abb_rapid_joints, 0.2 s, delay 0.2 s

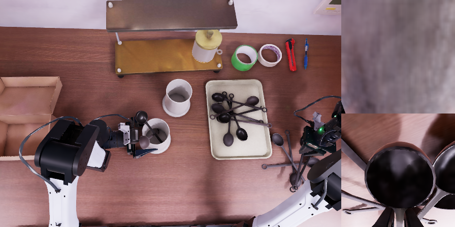R joints -42 135 107 -83 6 -16, 264 -504 44, -33 17 -93, -43 -90 -1, 12. L joints -13 138 38 89 73 11, 314 17 51, 8 -100 -4, -100 -8 0, 84. Camera 150 2 864, 29 -5 -96, -1 -100 5
T_ROB_R: MoveAbsJ [-42.1,135.1,107.5,-83.1,5.5,-15.5], vmax, fine, tool0;
T_ROB_R: g_MoveTo 11.7;
T_ROB_L: MoveAbsJ [-13.0,137.8,38.1,88.7,72.9,10.5], vmax, fine, tool0;
T_ROB_L: g_MoveTo 83.9;

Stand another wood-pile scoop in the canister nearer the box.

T_ROB_R: MoveAbsJ [-42.2,131.8,111.9,-88.2,5.2,-15.7], vmax, fine, tool0;
T_ROB_R: g_MoveTo 0.0;
T_ROB_L: g_MoveTo 70.1;
